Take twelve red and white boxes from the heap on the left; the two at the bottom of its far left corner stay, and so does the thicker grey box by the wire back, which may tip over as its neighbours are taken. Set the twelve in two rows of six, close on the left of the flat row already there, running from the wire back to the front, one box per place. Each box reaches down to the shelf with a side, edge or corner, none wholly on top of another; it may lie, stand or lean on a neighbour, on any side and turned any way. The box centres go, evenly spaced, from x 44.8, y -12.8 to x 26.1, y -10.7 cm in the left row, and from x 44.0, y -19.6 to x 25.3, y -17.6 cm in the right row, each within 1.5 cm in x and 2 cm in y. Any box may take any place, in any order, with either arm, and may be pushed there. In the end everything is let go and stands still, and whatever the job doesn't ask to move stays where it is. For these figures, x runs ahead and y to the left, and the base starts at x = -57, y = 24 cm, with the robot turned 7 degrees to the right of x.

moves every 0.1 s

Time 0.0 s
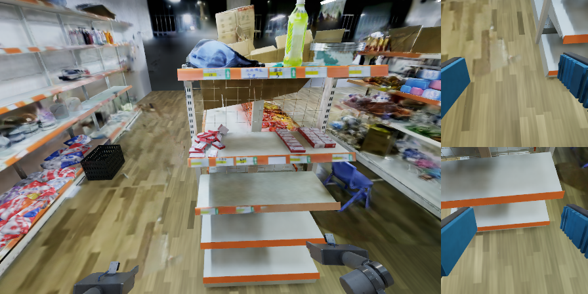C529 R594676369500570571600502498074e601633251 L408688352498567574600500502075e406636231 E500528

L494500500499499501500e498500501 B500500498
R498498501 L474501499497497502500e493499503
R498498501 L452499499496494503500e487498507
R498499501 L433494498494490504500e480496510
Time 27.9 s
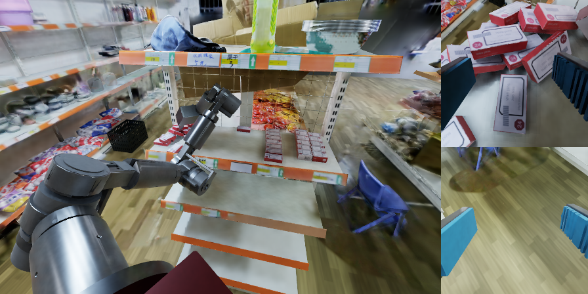C534 R666677253553570547565502424074e583634169 L465601439461570560588508547065e472593356 E548533

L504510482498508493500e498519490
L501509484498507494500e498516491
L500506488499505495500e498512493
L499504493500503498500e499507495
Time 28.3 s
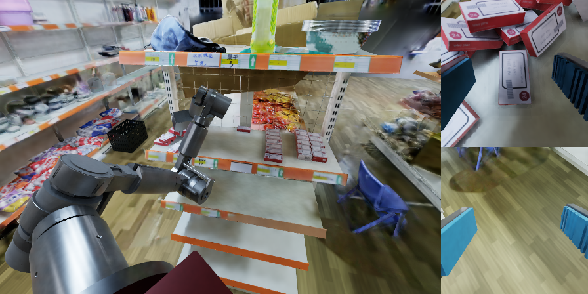C534 R666677253553570547565502424074e583634169 L466604433473574562592501539065e471599353 E548533

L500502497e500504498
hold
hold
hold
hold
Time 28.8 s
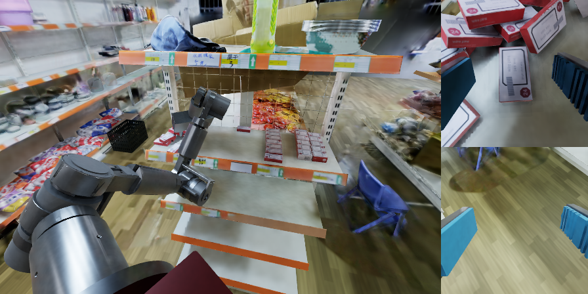C534 R666677253553570547565502424074e583634169 L466604433473574562592501538065e471600353 E548533

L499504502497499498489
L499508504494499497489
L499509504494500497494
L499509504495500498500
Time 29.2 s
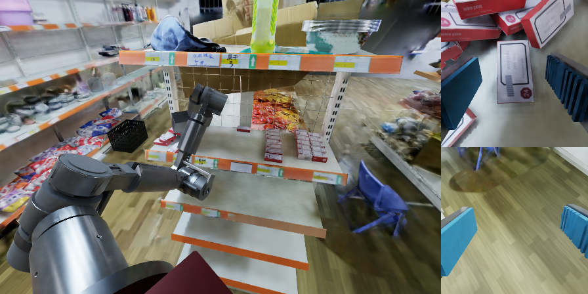C534 R666677253553570547565502424074e583634169 L465608434476580556592501539054e471598354 E548533

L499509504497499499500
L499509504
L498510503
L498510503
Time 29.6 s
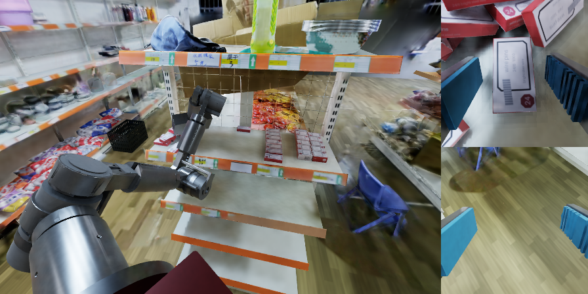C534 R666677253553570547565502424074e583634169 L465612435476581554592501539053e470598354 E548533

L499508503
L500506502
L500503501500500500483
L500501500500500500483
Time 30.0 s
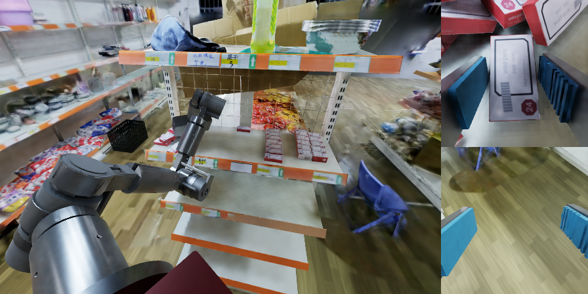C534 R666677253553570547565502424074e583634169 L464614436476581554592501539040e470599354 E548533

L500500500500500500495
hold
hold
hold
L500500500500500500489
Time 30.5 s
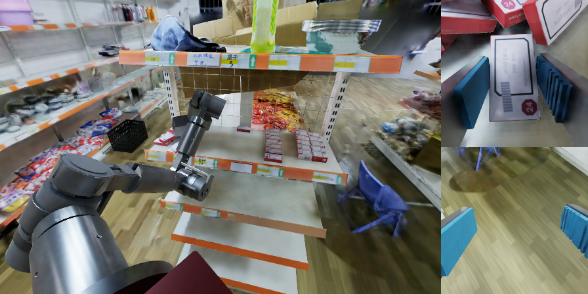C534 R666677253553570547565502424074e583634169 L464614436476581554592501539037e470599354 E548533

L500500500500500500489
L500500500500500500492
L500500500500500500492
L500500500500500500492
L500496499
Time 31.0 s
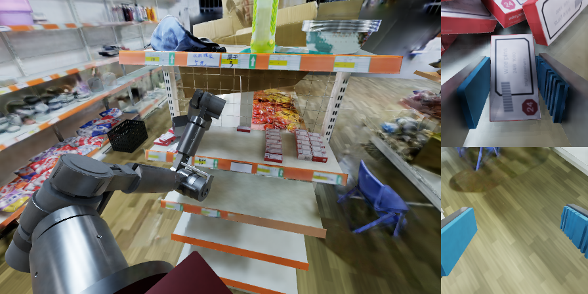C534 R666677253553570547565502424074e583634169 L464614436476581554592501539036e470599354 E548533

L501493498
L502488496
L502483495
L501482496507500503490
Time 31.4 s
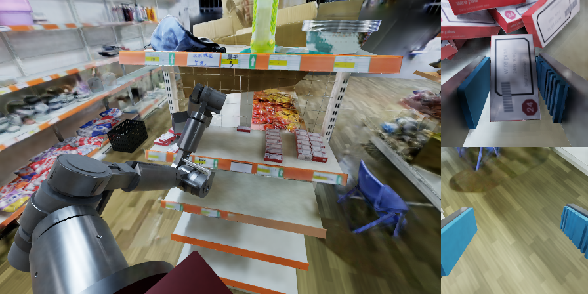C534 R666677253553570547565502424074e583634169 L465608434475579556592501539036e471598354 E548533

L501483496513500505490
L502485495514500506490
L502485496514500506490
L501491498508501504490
